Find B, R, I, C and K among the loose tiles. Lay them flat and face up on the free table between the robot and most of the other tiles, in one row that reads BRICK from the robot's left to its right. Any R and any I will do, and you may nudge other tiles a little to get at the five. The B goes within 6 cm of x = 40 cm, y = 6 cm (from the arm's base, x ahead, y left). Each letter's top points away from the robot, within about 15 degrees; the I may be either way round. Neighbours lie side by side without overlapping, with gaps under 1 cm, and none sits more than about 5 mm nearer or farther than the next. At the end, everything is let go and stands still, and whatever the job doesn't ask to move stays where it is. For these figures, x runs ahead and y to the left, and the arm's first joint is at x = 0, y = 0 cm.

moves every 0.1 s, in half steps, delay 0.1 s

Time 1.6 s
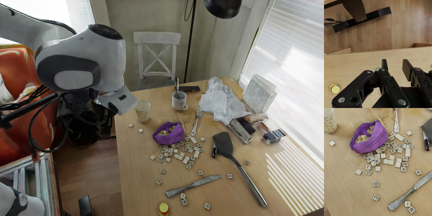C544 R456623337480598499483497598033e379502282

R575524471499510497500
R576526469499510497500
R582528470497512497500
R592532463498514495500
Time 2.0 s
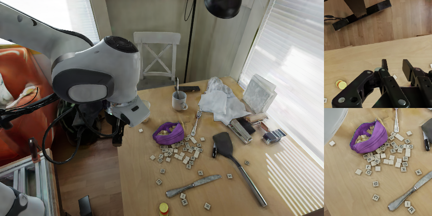C544 R465627333482598501490497599033e386502285

R576524469497510497500
R577528467497512497500
R581530467497514497500
R592534463497516497500
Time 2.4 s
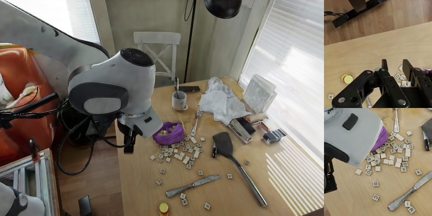C544 R475632329484599502497497600033e394502287

R574526468497512497500
R579530468496514498500
R581532467495514496500
R592536463495518496500
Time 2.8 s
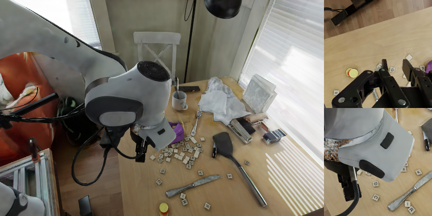C544 R484636325485599503504497600033e401503289

R573530470495514496500
R576532469495516497500
R581534467495516496500
R592538463495520496500
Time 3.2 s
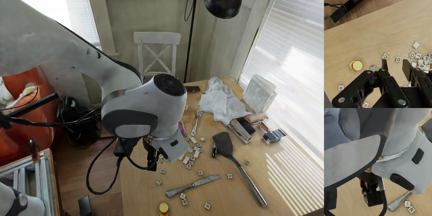C544 R493640321487599504511497599033e409505291

R574530468495516496500
R577534467495516497500
R581536469497518497500
R589540464495520496500
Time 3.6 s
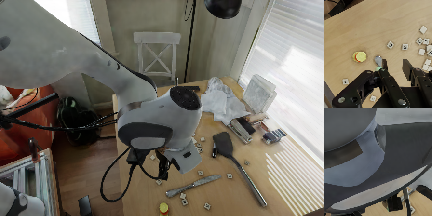C544 R504646316489599504519498598033e419509292

R573532470497516497500
R575536471497518497500
R580538471497518497500
R589542469497522497500
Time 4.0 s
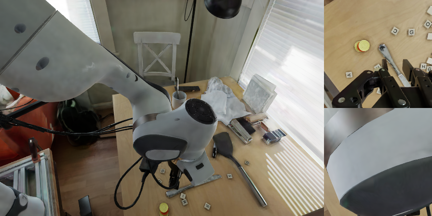C544 R513651311491600503526499597033e427513293

R573534476499518497500
R575540475499518497500
R580542475499520497500
R588546472500522496500
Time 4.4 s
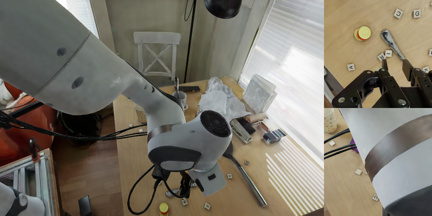C544 R523656306493600502533500594033e435518294

R572538478502518496500
R575542477500520496500
R577546476500522496500
R577546476500522496500
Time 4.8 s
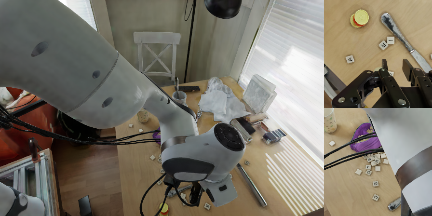C544 R532662302494600502541500591033e442524294

R575546477500524496500
R567544480499524497500
R559538483499522497500
R550530488499518497500
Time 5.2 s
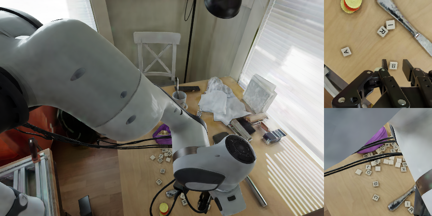C544 R540669299496600502549501587033e448531295

R544524492500518496500
R536518493500518496500
R532514493500518496500
R529514494500518496500
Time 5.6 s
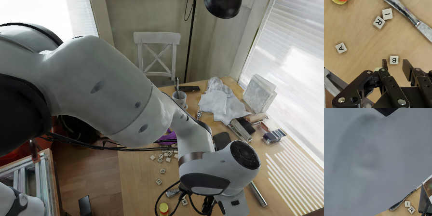C544 R544673297497600501555501583033e452535295

R527512495500516496500
R527512495499518497500
R524512496499518497500
R523508498499514497500
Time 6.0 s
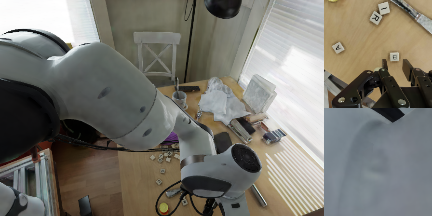C544 R546675296498600500561501579033e453537295

R518504499499510497500
R515502500499508497500
R514500502499506497500
R512498503
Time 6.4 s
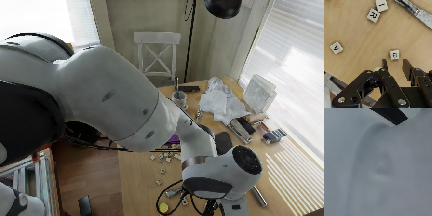C544 R547676296499600500563501577033e454538295

R512498503
R510500502
R506500501
R504502500
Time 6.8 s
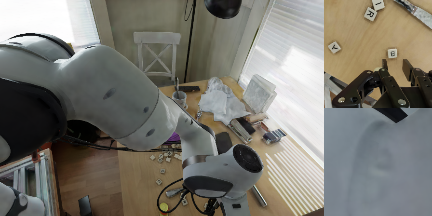C544 R548675296499600500565501576033e454539296

hold
hold
hold
hold
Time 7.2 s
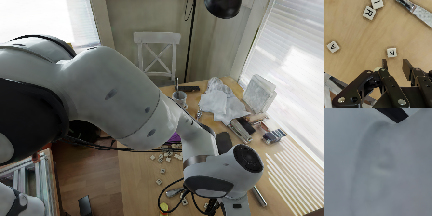C544 R549676296500600500565501576033e454539296

hold
R497504503502494501500
R494508504502490501500
R492514507502484501500
R492512507502484501500
R491514509500480500500
R491514509500478500500
R490516508500476500500
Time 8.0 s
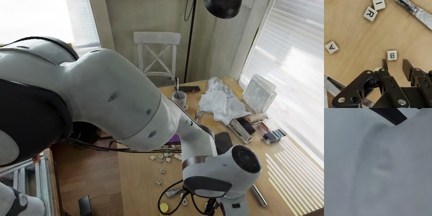C544 R548678297499600500562501579033e455540297

R490512507500480500500
R490512502500484500500
R492514498500488500500
R493512497500490500500
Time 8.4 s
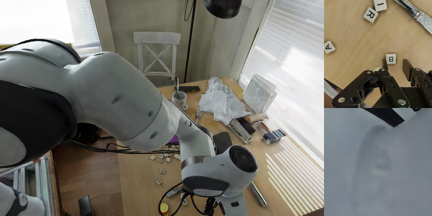C544 R548680298499600500558500582033e455541297

R493516497500490500500
R494516499500490500500
R494516499500490500500
R496514500502490501500
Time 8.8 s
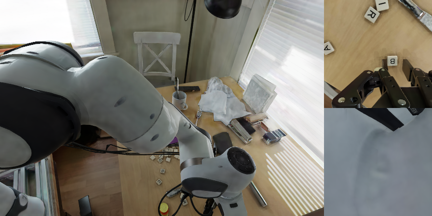C544 R547682298500600500557501582033e456542297

R496512498502490501500
R498510499502492501500
R498508499503492499500
R500508500503492499500
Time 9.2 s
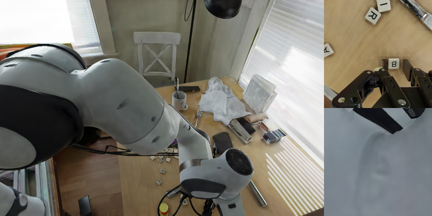C544 R547684298499600499556501583033e457543297

R500508500503492499500
R500508500502492501500
R498506499502492501500
R500506500502492501500
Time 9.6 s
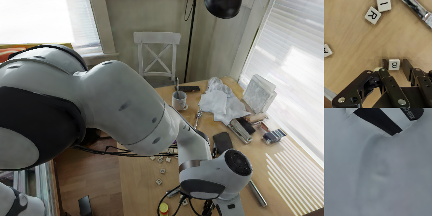C544 R547685298500600499556501583033e457544298

R500500500500500500500
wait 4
R500498500503500499500
R500498500502500501467
R500498500502500501467
R498498499502498501470
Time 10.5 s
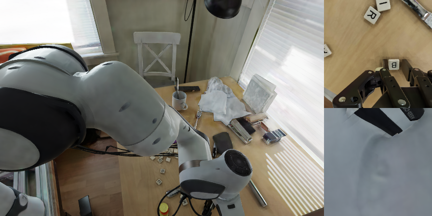C544 R547685298500600499557500582025e457544297

R496498498502498501481
R496498498500498500483
R496498498500498500483
R496498498499498502483
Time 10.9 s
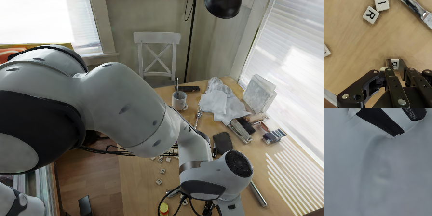C544 R547685298500600500557500582017e457544297

R496498498
R496498498
R496498498
R496498498
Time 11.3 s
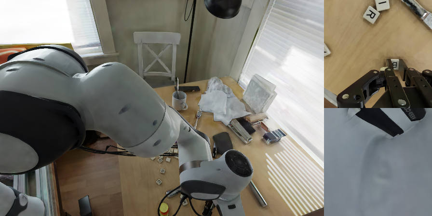C544 R547685298500600500557500582017e457544297

R496488498
R496478500
R487466505500494500490
R480454510500486500490
R459454521501476503490
R442458530501468503490
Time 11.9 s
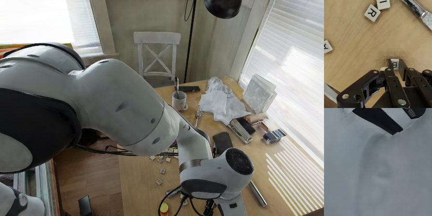C544 R548682298501600500554500584017e456542296

R421470543501462503490
R407478547501460503490
R428484537500470500490
R426486536499472497490
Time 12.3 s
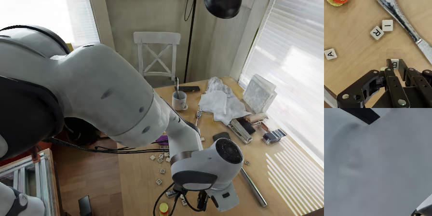C544 R539679304498600500539500592017e452536296

R425488538500470496490
R428488537500472496490
R421488543500472496490
R416486543499472497490
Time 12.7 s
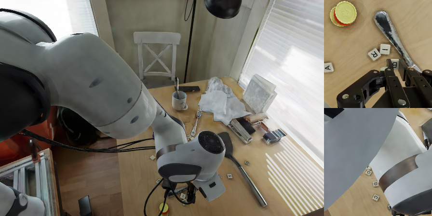C544 R530679309498600500529500596017e449532298

R416486543499472497490
R413484545502472496490
R412484547502472496490
R411484545500470496490
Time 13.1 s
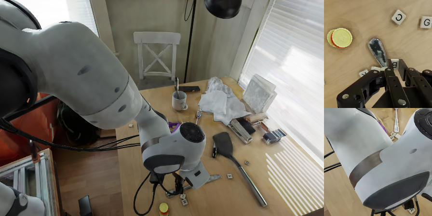C544 R518679318498600500514500599017e444527300

R409484544500470496490
R408486546500470496490
R410486546502472496490
R411486545502472496490
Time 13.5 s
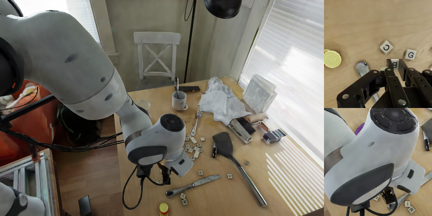C544 R505679325498600500500500600017e439523302

R413486545500472496490
R417484541500472496490
R419484542500470496490
R418484544502470496490
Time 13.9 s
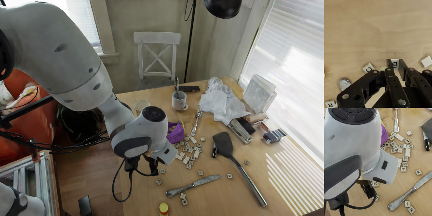C544 R492679333498600499486500599017e435520305

R430486536503474495490
R429486535503470495490
R431488534502468496490
R446488526502474496490
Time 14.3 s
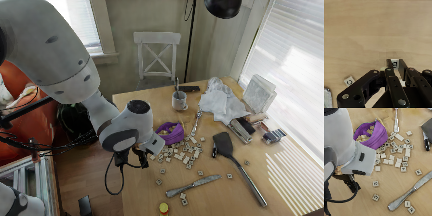C544 R481679340498600499473500596017e430518307

R453492525502472496490
R459496521502472496490
R466498517502474496490
R472504513502478496490
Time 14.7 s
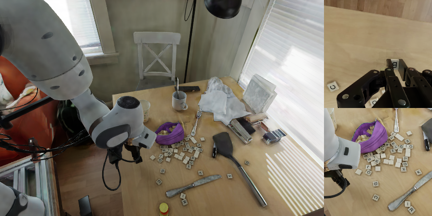C544 R473679344498600499460500592017e428517308

R480508510503480495490
R485512508502482496490
R491516505502488496490
R499520502502492496490
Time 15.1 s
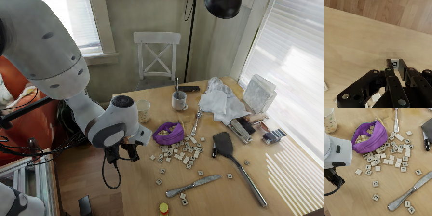C544 R469680346498600499452500588017e428517310

R504522500
R505520498
R508518497
R510514498
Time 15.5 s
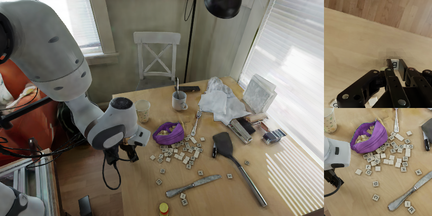C544 R468682347498600500450499587017e429519311

R512512499
R512510499
R512510499
R513510501
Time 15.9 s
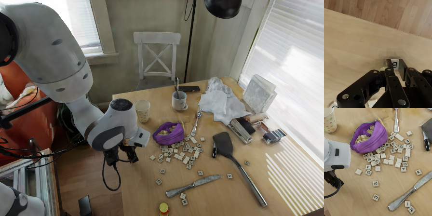C544 R468683346498600500450499587017e430519311

R513508501
R513508500
R513506500
R513506500
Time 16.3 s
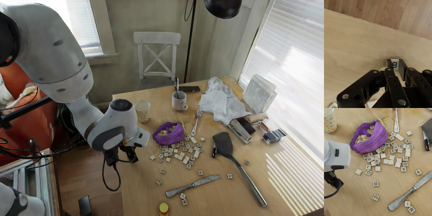C544 R467684346498600500450499587017e430520312

R511506501
R508504502
R505502503
hold
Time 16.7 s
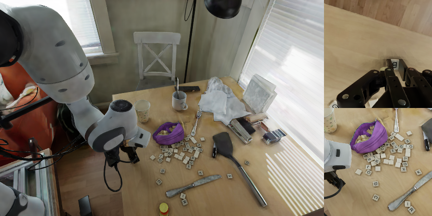C544 R469684346500600500449500586017e430520313

hold
hold
hold
hold
R498500499500502500514
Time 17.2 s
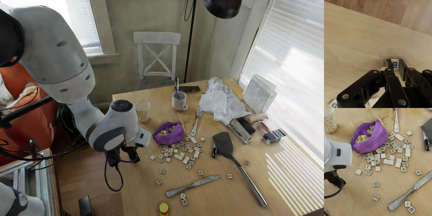C544 R469685346500600500449500586017e430521313

R498500499500502500511
R498500499500502500511
hold
R498490499
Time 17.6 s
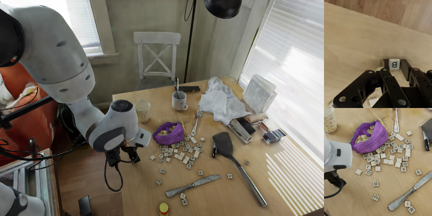C544 R469685346500600500449500586028e430520313

R498480499
R505466494500492500505
R510454489500482500505
R523450475499468502500
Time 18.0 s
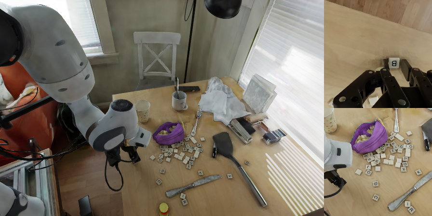C544 R470684347501600500448500585031e430520312

R529454461498458504500
R545464446498452504500
R555474438497448503500
R564482433497446501500
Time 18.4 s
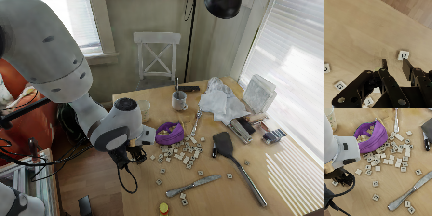C544 R476679343500600501432499573033e429518307

R569488433497446501500
R555490448497458503500
R557494449497462503500
R560498451497460503500
